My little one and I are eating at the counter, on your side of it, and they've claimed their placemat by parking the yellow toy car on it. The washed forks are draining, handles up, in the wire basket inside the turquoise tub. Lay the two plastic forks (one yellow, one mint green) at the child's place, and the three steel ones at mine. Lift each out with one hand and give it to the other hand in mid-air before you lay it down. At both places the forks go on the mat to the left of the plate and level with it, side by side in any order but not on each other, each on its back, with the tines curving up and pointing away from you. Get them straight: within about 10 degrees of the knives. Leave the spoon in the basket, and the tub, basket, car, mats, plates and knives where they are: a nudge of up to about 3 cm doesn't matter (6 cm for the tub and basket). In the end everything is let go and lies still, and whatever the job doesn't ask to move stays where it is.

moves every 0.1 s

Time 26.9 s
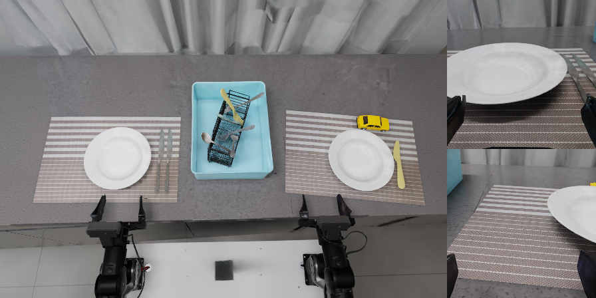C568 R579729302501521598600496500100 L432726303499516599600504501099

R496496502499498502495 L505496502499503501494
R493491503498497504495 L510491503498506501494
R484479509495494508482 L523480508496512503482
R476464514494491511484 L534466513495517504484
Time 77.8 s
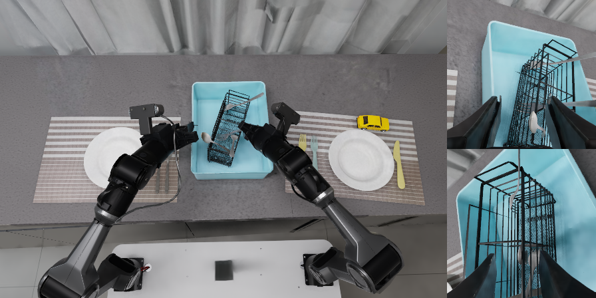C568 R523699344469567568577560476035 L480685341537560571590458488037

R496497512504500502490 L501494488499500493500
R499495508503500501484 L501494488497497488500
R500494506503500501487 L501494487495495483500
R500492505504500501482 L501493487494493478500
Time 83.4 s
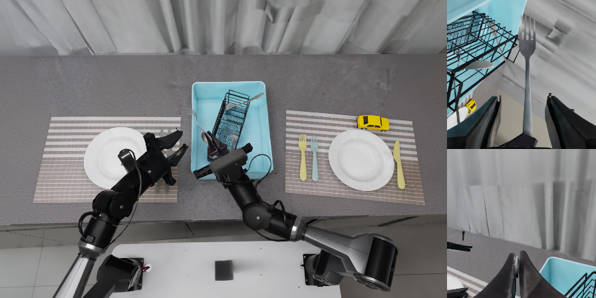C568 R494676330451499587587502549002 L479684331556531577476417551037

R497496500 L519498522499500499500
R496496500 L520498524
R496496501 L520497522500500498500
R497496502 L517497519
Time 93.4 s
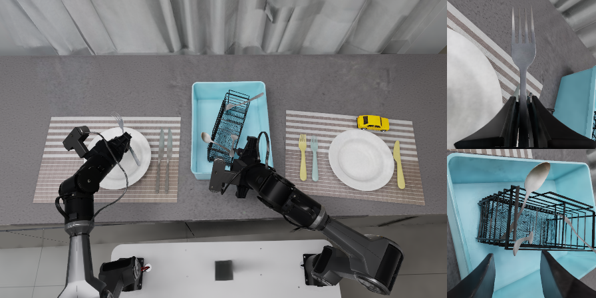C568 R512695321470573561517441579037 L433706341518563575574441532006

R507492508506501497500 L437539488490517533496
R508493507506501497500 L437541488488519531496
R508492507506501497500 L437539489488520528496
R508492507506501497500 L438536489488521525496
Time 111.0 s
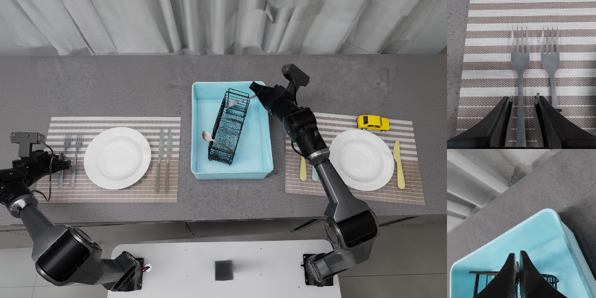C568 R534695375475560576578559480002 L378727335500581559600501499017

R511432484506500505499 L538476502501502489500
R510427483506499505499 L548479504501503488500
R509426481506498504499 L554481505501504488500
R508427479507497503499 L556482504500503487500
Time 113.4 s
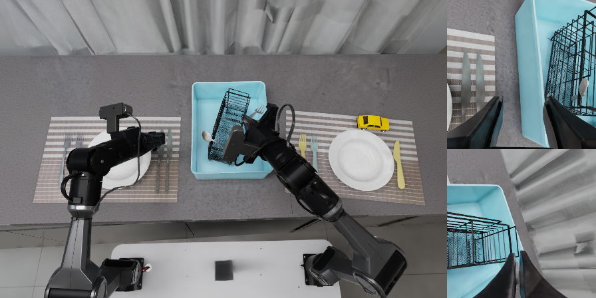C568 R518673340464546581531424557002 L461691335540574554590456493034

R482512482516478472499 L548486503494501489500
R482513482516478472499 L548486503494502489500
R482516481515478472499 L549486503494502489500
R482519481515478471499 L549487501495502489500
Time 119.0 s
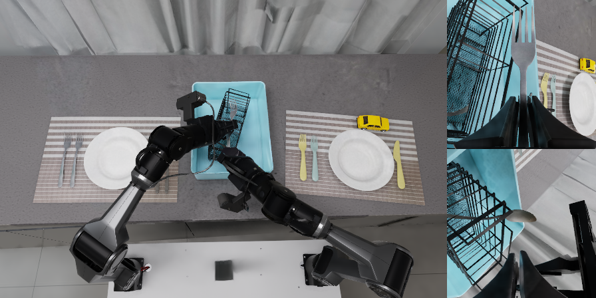C568 R506691325451549572433426506002 L511691342560566545576435495006

R498500500 L502498498
R498500500 L502498497
L502498497
R498500500500500501536 L502498498
R498499501500500501536 L502498499
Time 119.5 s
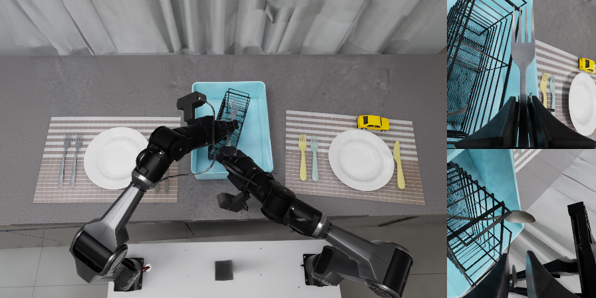C568 R505691325451549572434425505023 L512691341560566545576435495006

R502497497500500501524 L501498501
R506495492500500501505 L500498505
R513491483499501501500 L499497506
R520487476498502502500 L499497507
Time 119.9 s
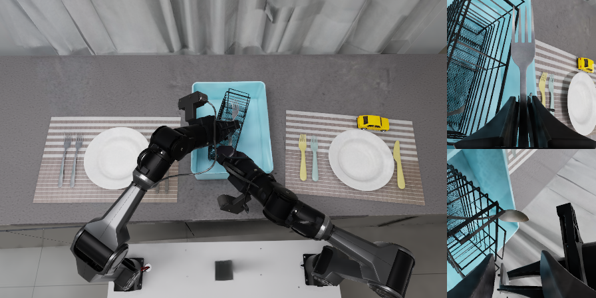C568 R506688323449547572435424504037 L512691342560566545575434495006

R529488478495507507500 L491498511501499501495
R534490482492511511500 L484499515502499502495
R537494490489517518500 L467501520503498505495
R538496495487520522500 L453504522504498508495
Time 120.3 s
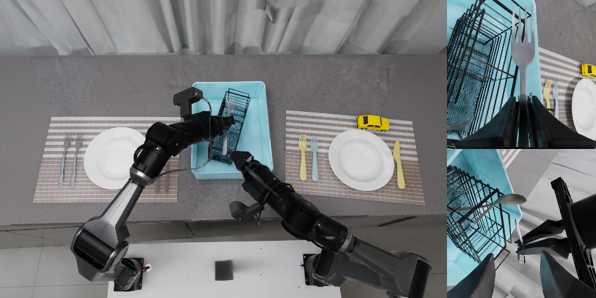C568 R515682317450545574449415517037 L507691346558566547577436495006

R538499499487522526500 L442508521504498510496
R539499503487523526500 L436511518504498511496
R539499504488523527500 L435512514503499512496
R538499505488523527500 L435513513503499512496
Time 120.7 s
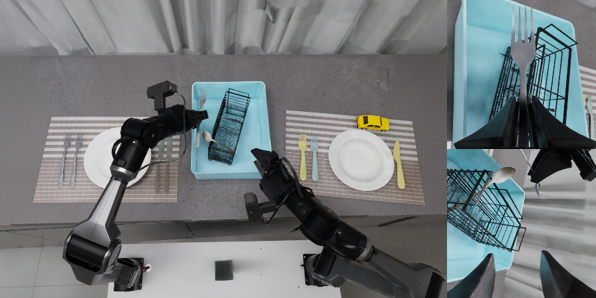C568 R526679317454540579485409538037 L487695353548570552584446494006

R538500505489523528500 L435515510502499512496
R538501506489523528500 L435516509501500512496
R537501507490523528500 L435517507500500511496
R536501507491522529500 L436518506500500511496
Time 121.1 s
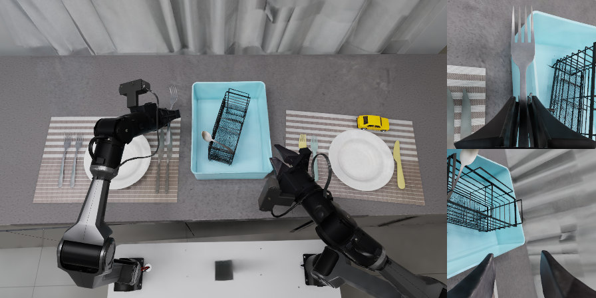C568 R538677318462536585526416547037 L466700357538574555590458494006

R535501506492522529500 L436519503500500510496
R534500506493522530500 L437519502500500509496
R533499506495521530500 L438519501499501509496
R534499507496521530500 L439519500499501508496
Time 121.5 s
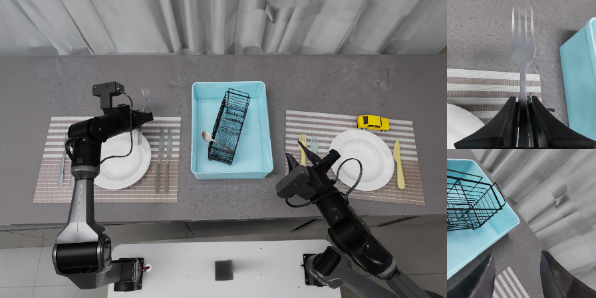C568 R549674320472531591564435541037 L444704359529577558595469495006

R534498507497521531500 L440521498498501508496
R534498506498521531500 L440525497497501507496
R533498505499520531500 L440527496496500506496
R534497505500520531500 L441528495496500505496
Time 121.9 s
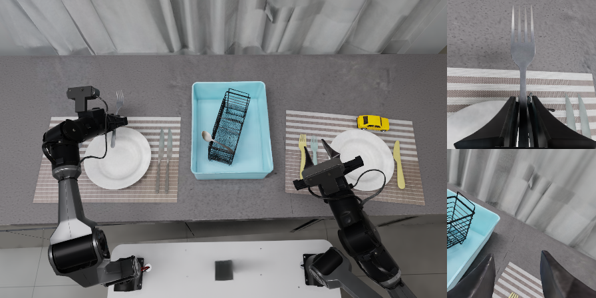C568 R561671321485524596591465523037 L423710358520579558598479496006

R533497505501519529500 L445527493497501504496
R531498504502518528500 L448525492497501504496
R523500504502514522500 L461520493498501502496
R517502504501510516500 L472516494
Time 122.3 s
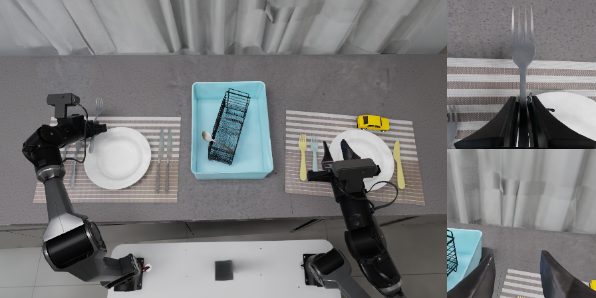C568 R571668321497518598600495504037 L407716357514581558599486496006

R510504505500506507500 L487511495
R504506505499503502500 L497507496498501497496
R500508505 L502505496498501497496
R500509505 L503505496497500496496
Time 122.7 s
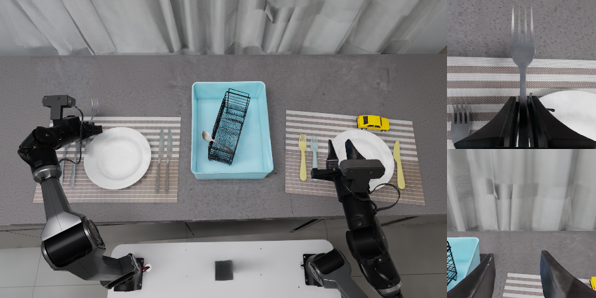C568 R572667321499517599600500501037 L404717357513580558599487496006

R499509505 L503505496497501496496
R499508505 L503505495497501496496
R500508505 L503505495497501496496
R500508505 L503505496497501496496
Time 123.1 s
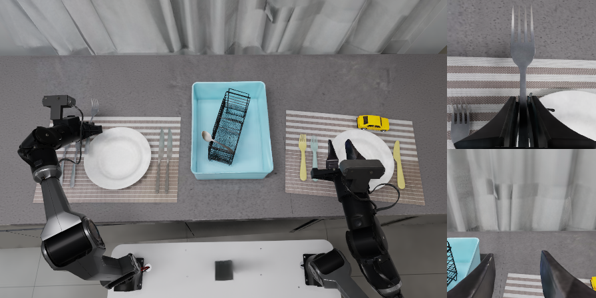C568 R572667321499517599600500501037 L404718357513581558599487496006

R500508505 L503505496497501496496
R499508505 L504505495497501496496
R499508505 L503504495498501496496
R499508505 L503504495498501496496
R499508505 L503504495498501496496
R499508505 L493504490498500497496
R499507504 L483504484498500498496
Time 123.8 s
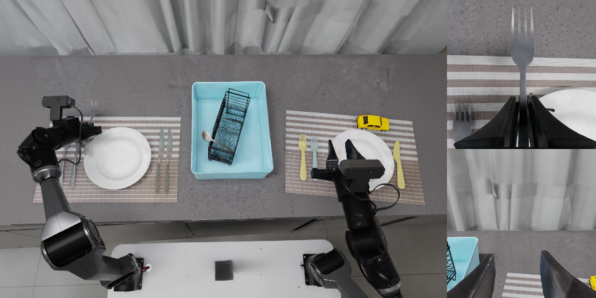C568 R573668321499517599600500501037 L402718356512581558599487497006

R500505502 L465505473498500500496
R500503501 L453506465499501501496
R500502501 L448510459499502502496
R500502501 L448513459500502502496
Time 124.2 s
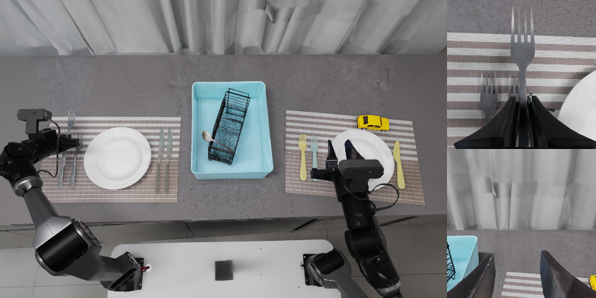C568 R573668321500517599600499501037 L387720348506581558600493499006

R500502501 L454518463500503501496
R500502501 L459523467500503500496
R500502501 L477533480500503497496
L491539491500503494496
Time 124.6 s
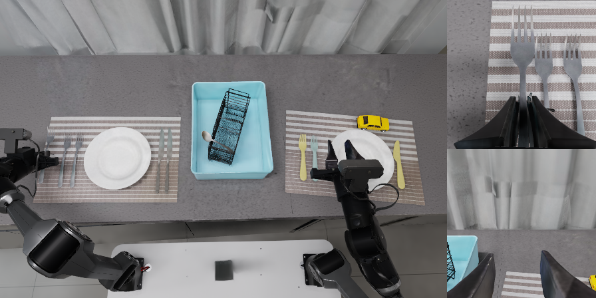C568 R573669321500517598600499501037 L370726337500581558600501499006

L502535499501502493496
L507530501501502493496
L509520500501501493496
L510514500501502493496
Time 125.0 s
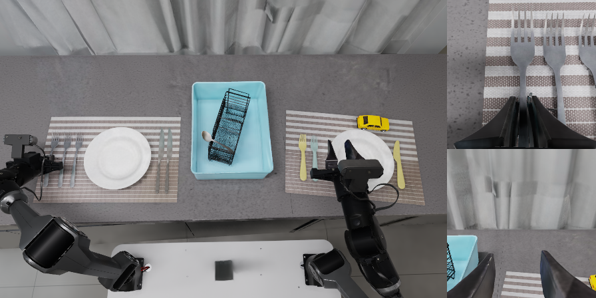C568 R573669321500517598600499501037 L368736337501581558600501498006

L511509500501502493496
L512506499501502493496
L512505499501502493496
L512505498501502492496
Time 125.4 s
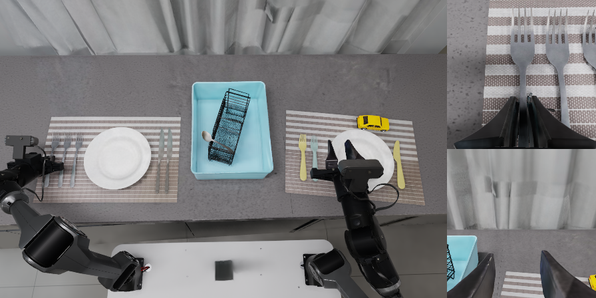C568 R573669321500517598600499500037 L368737337500581559600501498006

L512503498501502492514
L513502499500502492512
L512502498500502492508
L512501498500502492500
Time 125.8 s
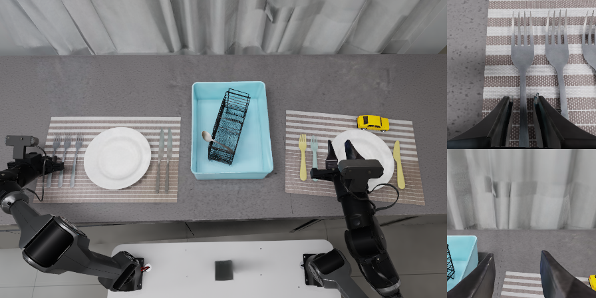C568 R573669321500517598600499500037 L368737337500581559600501498017

L512496498500502493500
L512492498500502493500
L512480495500503493500
L513469493500503493500
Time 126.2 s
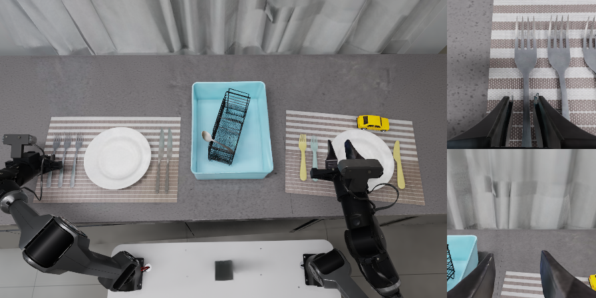C568 R573669321500517598600499500037 L367734337500581559600501498017

L520458488501503493516
L524453483501503494516
L530452479502503494523
L534452478502503494517
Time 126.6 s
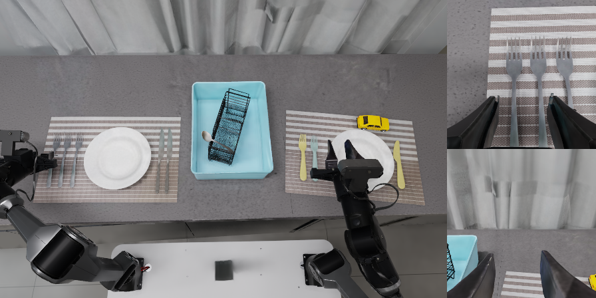C568 R573669321500517598600499500037 L372719334500579561600502497044

L531463481502503494510
L526474485501503494500
L518488490500503494500
L513496493499502493500
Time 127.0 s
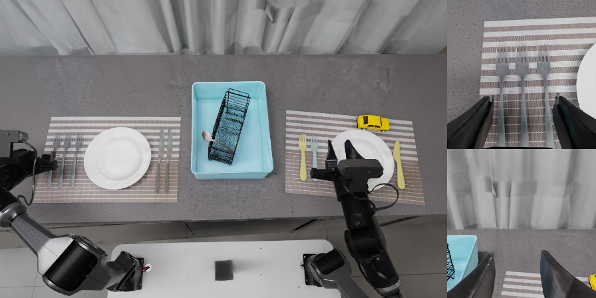C568 R573669321500517598600499500037 L377710330500578563600503496050

L510500495499502493500
L509501496499502493500
L509501497499502493500
L508501497499502493500
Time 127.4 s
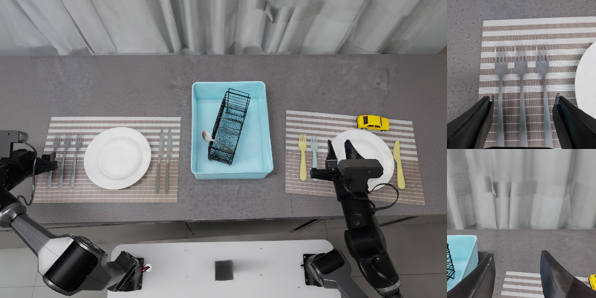C568 R573669321500517598600499500037 L378710330500578562600503496050

L508501497499502494500
L509502497499502494500
L509503497499502493500
L509502497500502493500
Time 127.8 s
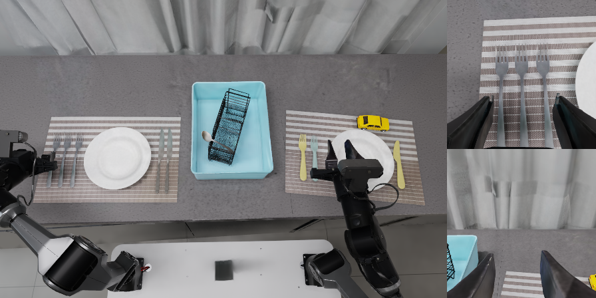C568 R573669321500517598600499500037 L377709330500578562600503496050

L509502497500502493500
L509502497499502493500
L509502498499502493500
L509502498500502493500
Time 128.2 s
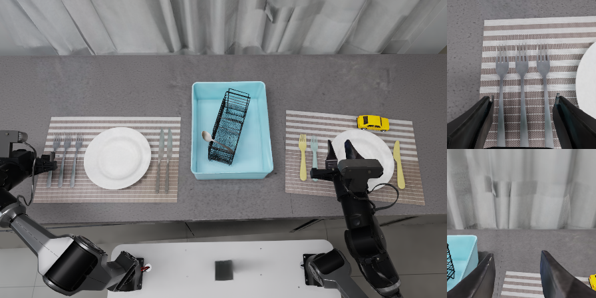C568 R573669321500517598600499500037 L377709330500578562600503496050

L509502498500502493500
L509502498499502493500
L509503497499502493500
L510502498500502493500
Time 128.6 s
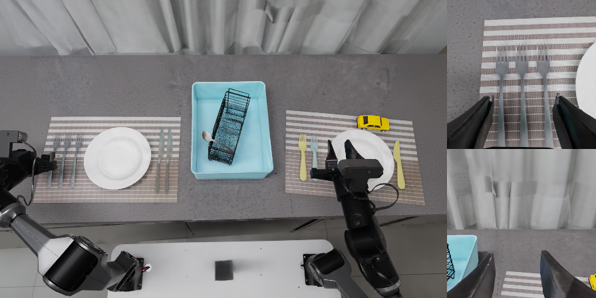C568 R573669321500517598600499500037 L377709330500578562600503497050

L509502498500502493500
L509503497499502493500
L509503497499502494500
L509502498500502493500
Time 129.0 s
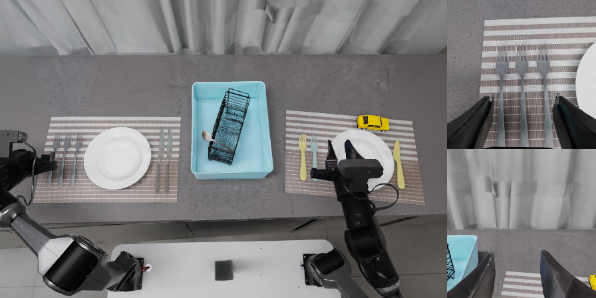C568 R573669321500517598600499500037 L377709330500578562600503497050

L510502498500502493500
L510502498499502493500
done
